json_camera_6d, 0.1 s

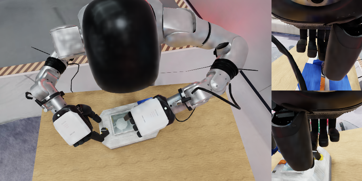R -122 129 602, 52 10 85, 50 77 -39, 40, tips 4 86 208, -10 175 199, -14 78 131, -32 80 122, -51 87 115. L 15 90 580, -18 -12 98, 95 -28 14, 9, tips -58 -104 196, -69 -155 184, -50 -79 119, -66 -79 108, -83 -84 96. Camera 895, 0 -40 -92
{"right": {"position": [-0.122, 0.129, 0.602], "rotation": [0.696, -0.626, -0.352, 0.498, 0.774, -0.391], "gripper": 0.040, "thumb": [0.004, 0.086, 0.208], "index": [-0.010, 0.175, 0.199], "middle": [-0.014, 0.078, 0.131], "ring": [-0.032, 0.080, 0.122], "little": [-0.051, 0.087, 0.115]}, "left": {"position": [0.015, 0.090, 0.580], "rotation": [-0.260, -0.951, -0.167, 0.949, -0.283, 0.140], "gripper": 0.009, "thumb": [-0.058, -0.104, 0.196], "index": [-0.069, -0.155, 0.184], "middle": [-0.050, -0.079, 0.119], "ring": [-0.066, -0.079, 0.108], "little": [-0.083, -0.084, 0.096]}}

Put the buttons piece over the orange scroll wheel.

{"right": {"position": [-0.122, 0.129, 0.602], "rotation": [0.696, -0.626, -0.351, 0.498, 0.774, -0.391], "gripper": 0.046, "thumb": [0.004, 0.087, 0.208], "index": [-0.010, 0.175, 0.199], "middle": [-0.014, 0.078, 0.131], "ring": [-0.032, 0.080, 0.122], "little": [-0.051, 0.087, 0.115]}, "left": {"position": [0.003, 0.086, 0.583], "rotation": [-0.199, -0.970, -0.137, 0.966, -0.218, 0.141], "gripper": 0.000, "thumb": [-0.058, -0.104, 0.196], "index": [-0.069, -0.155, 0.184], "middle": [-0.050, -0.079, 0.119], "ring": [-0.066, -0.079, 0.108], "little": [-0.083, -0.084, 0.096]}}
